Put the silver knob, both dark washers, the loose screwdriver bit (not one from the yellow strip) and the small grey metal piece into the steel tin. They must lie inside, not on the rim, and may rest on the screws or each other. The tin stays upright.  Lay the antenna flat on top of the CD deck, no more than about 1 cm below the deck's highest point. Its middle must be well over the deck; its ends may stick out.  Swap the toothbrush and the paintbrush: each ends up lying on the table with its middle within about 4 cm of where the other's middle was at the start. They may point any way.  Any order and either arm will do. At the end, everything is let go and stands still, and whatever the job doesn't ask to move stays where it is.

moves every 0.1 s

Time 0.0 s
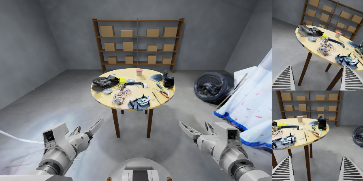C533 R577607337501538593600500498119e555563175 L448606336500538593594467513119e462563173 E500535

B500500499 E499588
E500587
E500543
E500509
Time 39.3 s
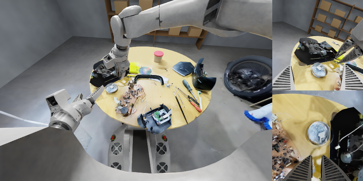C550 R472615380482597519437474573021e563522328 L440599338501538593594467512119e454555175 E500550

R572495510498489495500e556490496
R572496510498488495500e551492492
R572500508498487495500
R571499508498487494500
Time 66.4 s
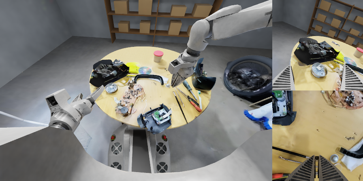C550 R555625357494600507459491591007e616512294 L441604330501538593594467512119e455560167 E500550

R432493506502496502500
R432493506503496502500e469508533
R432493507504496502500e467512531
R433498503502496502500
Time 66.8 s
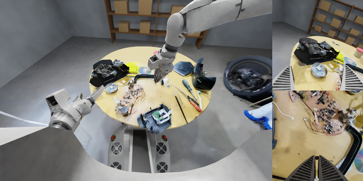C550 R527619362490599513455484588007e603513307 L441604330501538593594467512119e455560167 E500550

R431498505502496502500
R431499508503496502500
R430501507504496503500e453518524
R429503507503497503500e451523520
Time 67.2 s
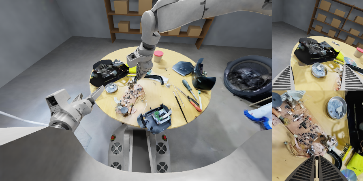C550 R499617366485597519452476584007e584517316 L441604330501538593594467512119e455560167 E500550

R430506507503497502500
R430506506503497502500
R428504507503497502500
R429511508502497502500
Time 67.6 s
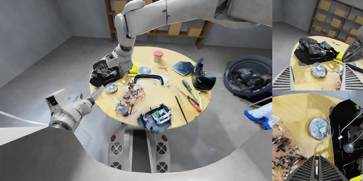C550 R471618371482596523450471581007e563524320 L441604330501538593594467512119e455560167 E500550

R429518507502497502500e437531496
R446532501501497501500e450537492
R462545495
R481545495
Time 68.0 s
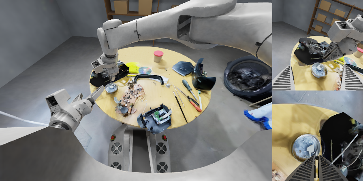C550 R453630373480595525448468580007e545536318 L441604330501538593594467512119e455560167 E500550

R492539496
R498529497
R499522497
R499512498
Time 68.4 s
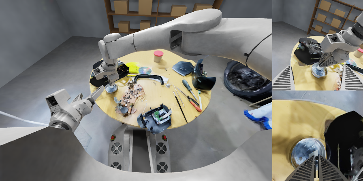C550 R451639373480595524448469580007e542542316 L441604330501538593594467512119e455560167 E500550

R500506498
R500503499
R500502499
R500502499
R500502499
R500502500
hold
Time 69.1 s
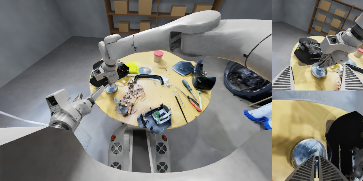C550 R451640372480595524448469580007e542542315 L441604330501538593594467512119e455560167 E500550

hold
hold
R500501500500500500514
R500501500500500500509
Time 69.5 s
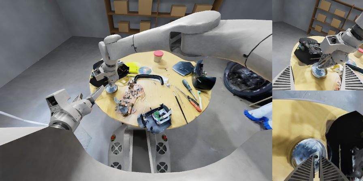C550 R451640372480595524448469580014e542543315 L441604330501538593594467512119e455560167 E500550

hold
hold
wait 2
R500492500
R500484500
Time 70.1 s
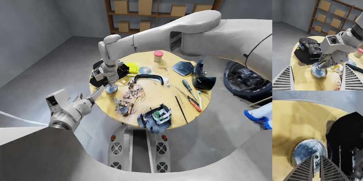C550 R451639372480595524448469579016e543541316 L441604330501538593594467512119e455560167 E500550

R509468500500499500500
R517457498499497500500
R536453499499493498500
R548454497499490497500
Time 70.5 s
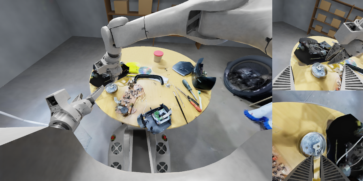C550 R460625370479595521441470575016e554531319 L441604330501538593594467512119e455560167 E500550

R561469495499487496500
R568484493499485495500e566482498
R572492493499483495500e565489492
R571496491498483495500
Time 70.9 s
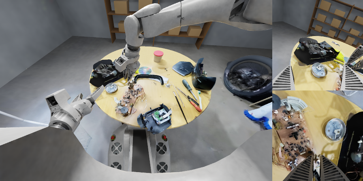C550 R486620366482597515423477559016e578523319 L441604330501538593594467512119e455560167 E500550

R571497492498482495500
R569496492498481495500
R569499492498480494500
R568501492498480494500
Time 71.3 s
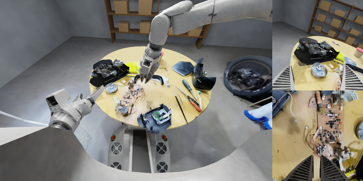C550 R514621362487599508408485535016e596520311 L441604330501538593594467512119e455560167 E500550

R569505492498481495500
R569507492499481495500
R568509492499482495500
R567510492498483495500
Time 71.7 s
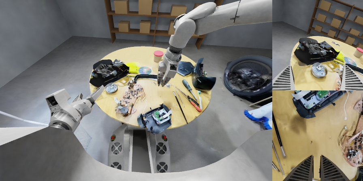C550 R542625358494600503401493508016e608521304 L441604330501538593594467512119e455560167 E500550

R567510492498485496500
R566510491499486496500
R557509492499490497500
R547507493499493498500
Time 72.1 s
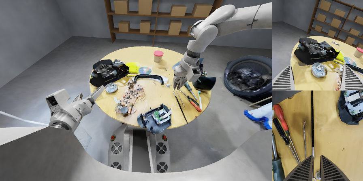C550 R566630354499600501401499490016e615523297 L441604330501538593594467512119e455560167 E500550

R533505495499496499500
R522504496499498500500
R510502499
R502500501
